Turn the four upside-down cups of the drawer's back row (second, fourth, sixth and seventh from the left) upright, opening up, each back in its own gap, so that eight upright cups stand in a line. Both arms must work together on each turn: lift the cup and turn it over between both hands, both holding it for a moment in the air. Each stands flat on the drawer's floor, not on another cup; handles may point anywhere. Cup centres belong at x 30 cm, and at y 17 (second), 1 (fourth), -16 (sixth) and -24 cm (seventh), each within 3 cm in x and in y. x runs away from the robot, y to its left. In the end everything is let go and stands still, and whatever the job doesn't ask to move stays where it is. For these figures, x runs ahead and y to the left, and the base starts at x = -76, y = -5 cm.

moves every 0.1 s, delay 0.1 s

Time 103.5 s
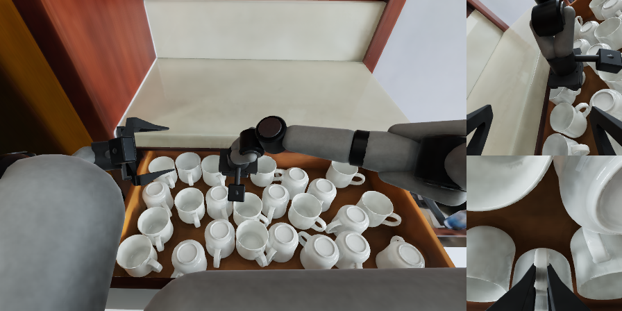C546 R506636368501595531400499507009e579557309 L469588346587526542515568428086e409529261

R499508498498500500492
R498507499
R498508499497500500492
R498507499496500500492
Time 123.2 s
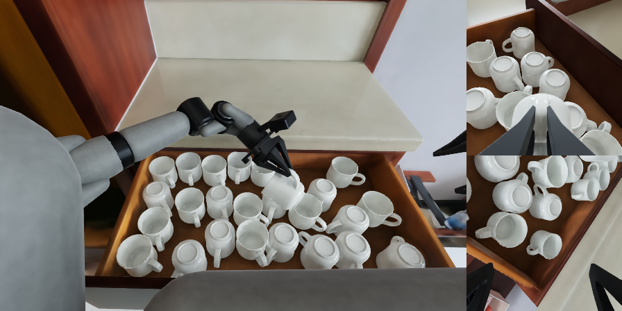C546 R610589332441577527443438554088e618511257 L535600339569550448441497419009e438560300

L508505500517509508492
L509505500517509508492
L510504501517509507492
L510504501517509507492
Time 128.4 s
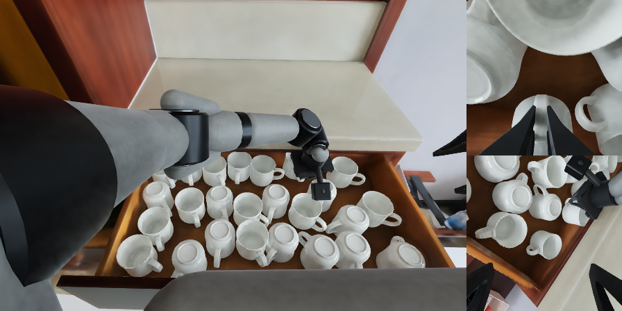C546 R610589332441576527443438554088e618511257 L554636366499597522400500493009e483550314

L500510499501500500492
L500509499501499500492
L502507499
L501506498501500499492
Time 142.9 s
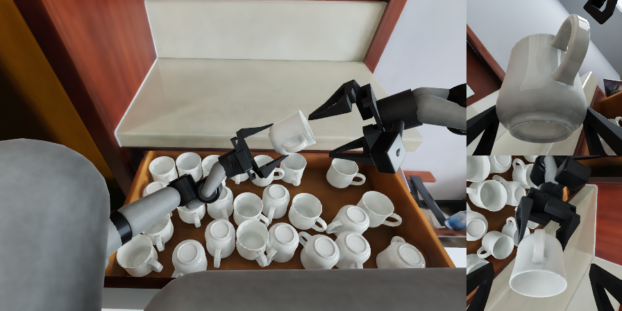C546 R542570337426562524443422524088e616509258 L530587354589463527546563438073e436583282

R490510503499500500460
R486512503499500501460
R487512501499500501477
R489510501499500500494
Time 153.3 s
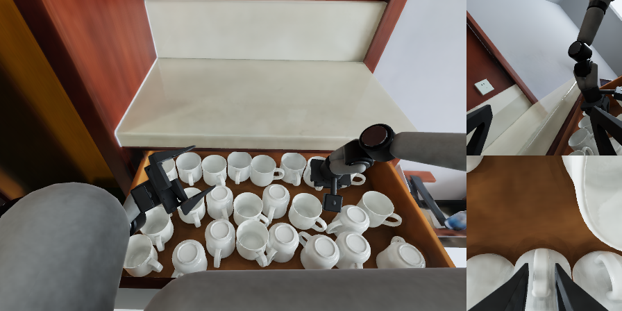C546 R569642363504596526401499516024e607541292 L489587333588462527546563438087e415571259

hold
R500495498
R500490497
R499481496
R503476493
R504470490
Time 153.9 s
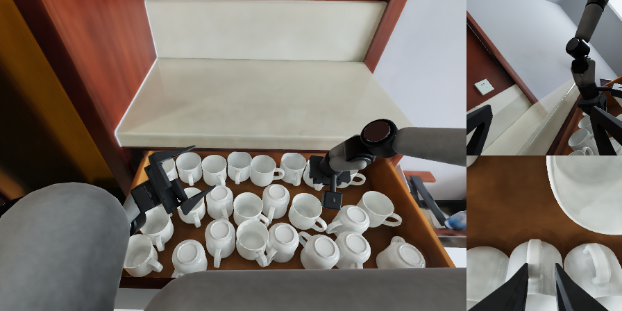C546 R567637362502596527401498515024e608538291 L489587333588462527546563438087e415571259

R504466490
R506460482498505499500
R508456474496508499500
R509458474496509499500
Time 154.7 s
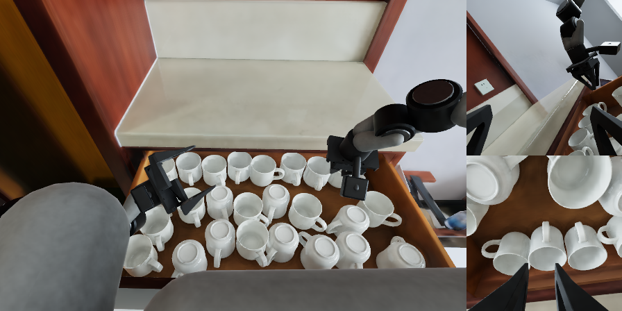C546 R567610349503597522403498524024e613520277 L489587333588462527546563438087e415571259

R504501498
R503501498
R503501498
R503501499
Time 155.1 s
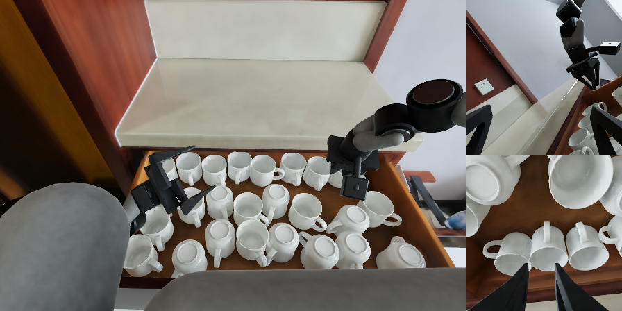C546 R568611349504598522403498525024e613520277 L489587333588462527546563438087e415571259

R502501499
hold
hold
hold
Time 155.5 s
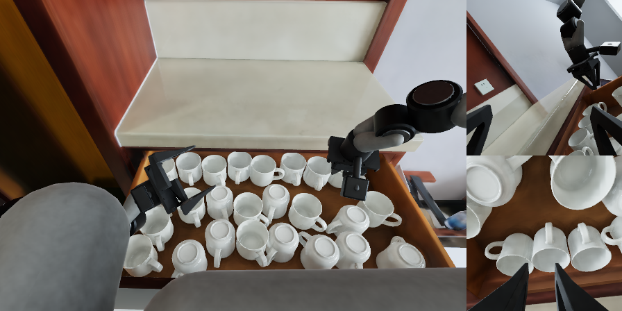C546 R568611349504598521403499525024e613520277 L489587333588462527546563438087e415571259

hold
hold
hold
hold
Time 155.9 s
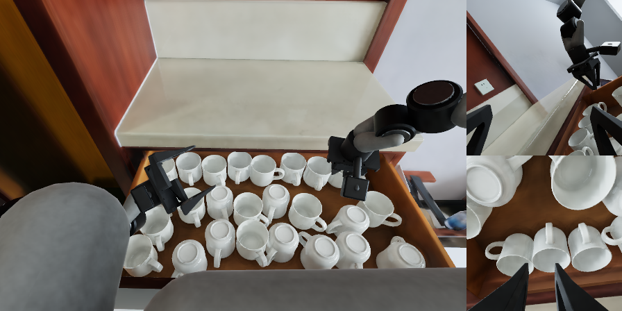C546 R568611349505598521403499526024e613520277 L489587333588462527546563438087e415571259

hold
hold
hold
hold
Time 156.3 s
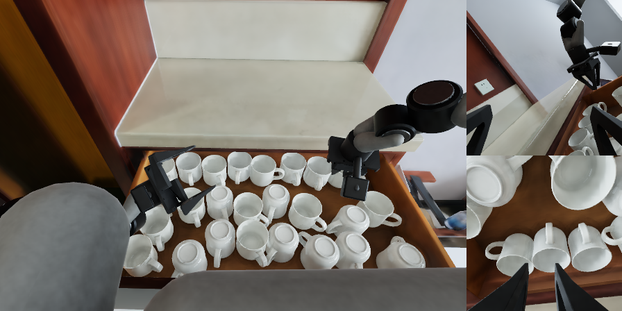C546 R568611349505598521403499526024e613520277 L489587333588462527546563438087e415571259

hold
hold
hold
hold
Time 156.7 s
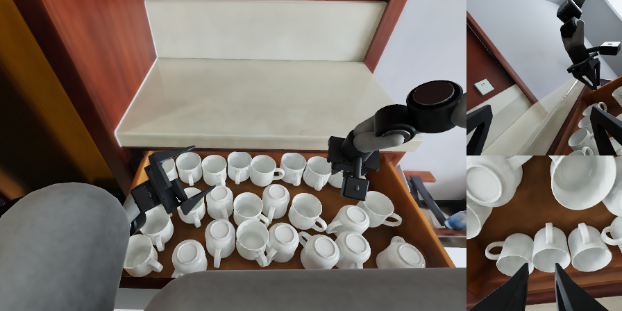C546 R568611349505598521403499526024e613520277 L489587333588462527546563438087e415571259

done
